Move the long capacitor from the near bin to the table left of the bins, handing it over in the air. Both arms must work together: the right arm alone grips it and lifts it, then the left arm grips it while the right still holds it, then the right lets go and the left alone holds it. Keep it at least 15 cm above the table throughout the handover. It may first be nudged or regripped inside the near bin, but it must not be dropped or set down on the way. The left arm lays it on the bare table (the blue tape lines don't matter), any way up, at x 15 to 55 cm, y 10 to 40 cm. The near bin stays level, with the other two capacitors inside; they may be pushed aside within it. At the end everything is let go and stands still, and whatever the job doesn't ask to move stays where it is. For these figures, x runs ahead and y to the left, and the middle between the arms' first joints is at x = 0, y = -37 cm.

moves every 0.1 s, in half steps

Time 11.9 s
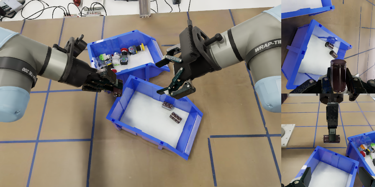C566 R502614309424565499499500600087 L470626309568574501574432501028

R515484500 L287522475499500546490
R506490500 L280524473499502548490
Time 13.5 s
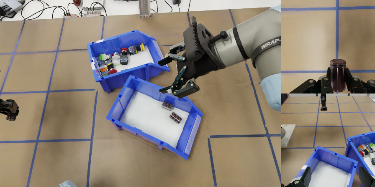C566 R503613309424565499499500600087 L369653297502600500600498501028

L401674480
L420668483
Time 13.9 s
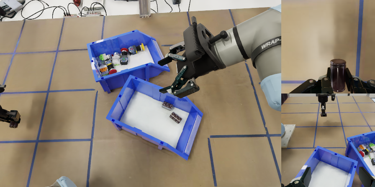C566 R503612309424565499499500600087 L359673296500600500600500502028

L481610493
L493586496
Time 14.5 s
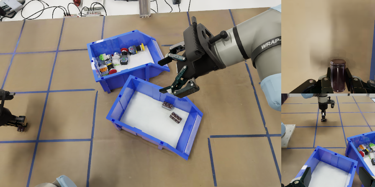C566 R503612309424565499499500600087 L357686295500600500600500502028

L501512498
L502508499
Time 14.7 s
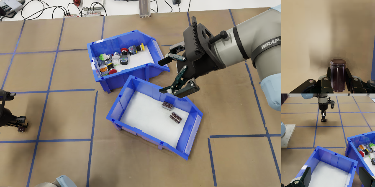C566 R503612309424565499499500600087 L357687295499600500600501502028

L502504499
L502504499
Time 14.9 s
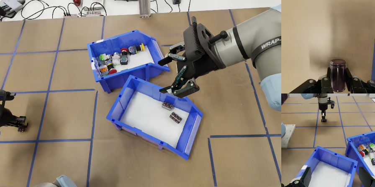C566 R503613309424565499499500600087 L357687295499600500600501502028

L502504499
L502504499
L502504499
L502504499
L501502498
L501502498
hold
L502502499
L502502499499500498533
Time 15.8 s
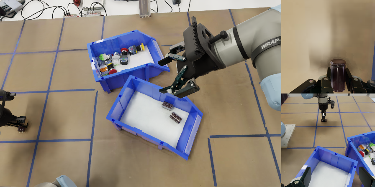C566 R503613309424565499499500600087 L357687295499600500600501502028

L502502499499500498533
L502492499499500498533
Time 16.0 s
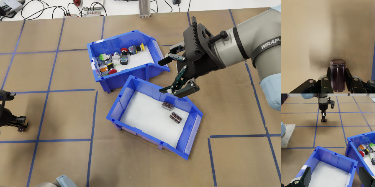C566 R503613309424565499499500600087 L357687295500600500600500502030

L501484498499500498533
L502454499500500500528
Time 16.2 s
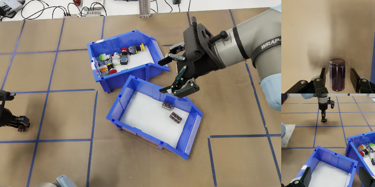C566 R503613309424565499499500600087 L357687295500600500600500502054

L500428500500500500513
L500392500
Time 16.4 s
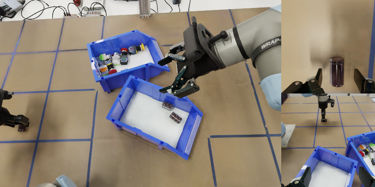C566 R503613309424565499499500600087 L357683295500600500600500502061

L500364500
L500358500
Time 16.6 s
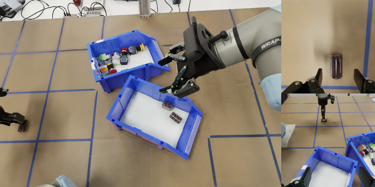C566 R503613309424565499499500600087 L357675295500600500600500502061

L502358499
L502386499
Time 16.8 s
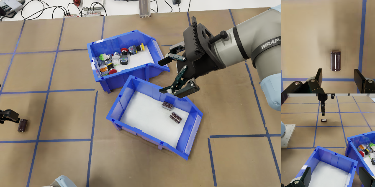C566 R503613309424565499499500600087 L357667295500600500600500502061

L502410499
L502442499
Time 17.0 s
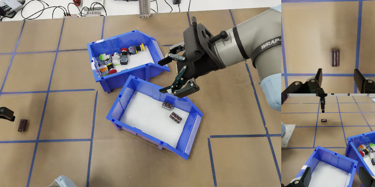C566 R503613309424565499499500600087 L357661295500600500600500502061

L502466501
L502482501
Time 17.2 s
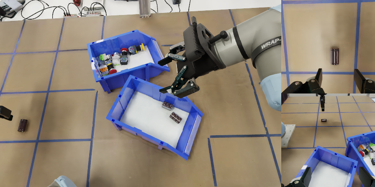C566 R503613309424565499499500600087 L357658295500600500600500502061

L502490501
L501494502
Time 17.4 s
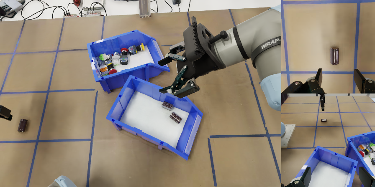C566 R503613309424565499499500600087 L357658295500600500600500502061

hold
hold
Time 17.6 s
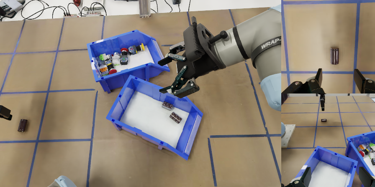C566 R503613309424565499499500600087 L357658295500600500600500502061

hold
hold
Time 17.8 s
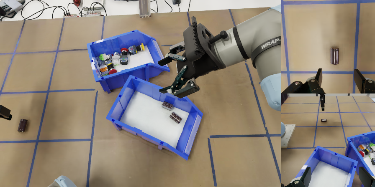C566 R503613309424565499499500600087 L357658295500600500600500502061

hold
hold
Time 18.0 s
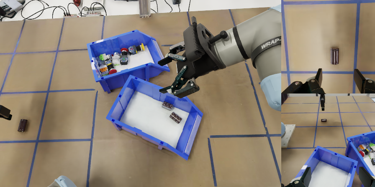C566 R503613309424565499499500600087 L357657295500600500600500502061

hold
hold
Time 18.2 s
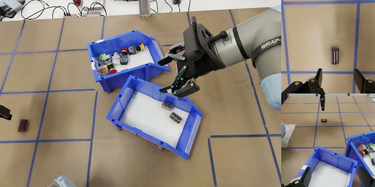C566 R503613309424565499499500600087 L357657295500600500600500502061

hold
hold
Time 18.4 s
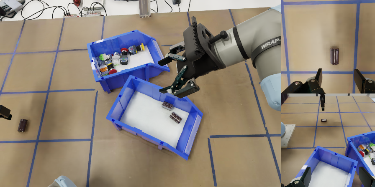C566 R503613309424565499499500600087 L357657295500600500600500502061

hold
hold
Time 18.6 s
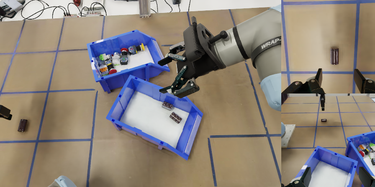C566 R503613309424565499499500600087 L357657295500600500600500502061

done
